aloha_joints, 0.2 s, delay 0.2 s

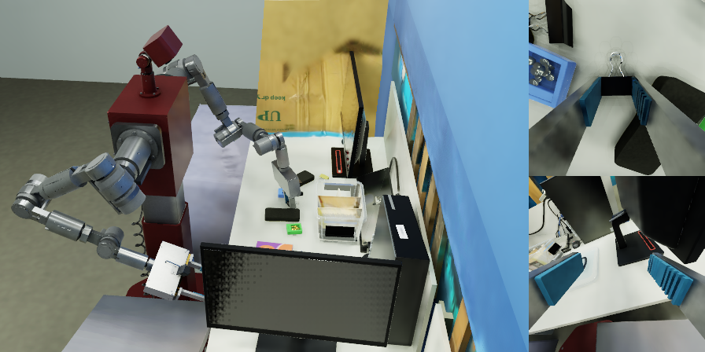R joints 32 -100 84 123 -24 3 -148, 227 -385 163, 93 0 -36, -12 -94 -32, 74. L joints -116 -90 145 -87 -11 101 -84, 425 218 17, 15 8 -99, 49 -87 1, 33. Camera 503 -1498 1314, -9 82 -56, 99 10 0
[-2.021, -1.579, 2.532, -1.516, -0.197, 1.758, -1.468, 0.45, 0.566, -1.742, 1.464, 2.147, -0.419, 0.049, -2.580, 1.00]

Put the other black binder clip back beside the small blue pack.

[-2.023, -1.574, 2.535, -1.513, -0.202, 1.748, -1.454, 0.65, 0.566, -1.742, 1.464, 2.147, -0.419, 0.049, -2.580, 1.00]
